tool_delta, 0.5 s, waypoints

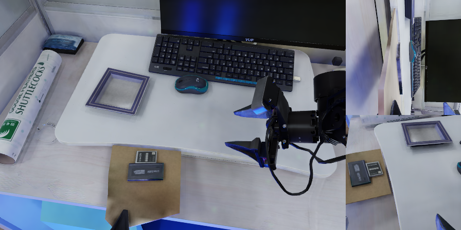R 127 430 292, -84 45 30, 35 3 94, 80. L -97 541 151, 13 14 98, 1 -99 14, 4. Camera 559, 0 80 60, 100 0 0

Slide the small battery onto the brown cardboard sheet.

R501497484499503499501 L499499500500500500496
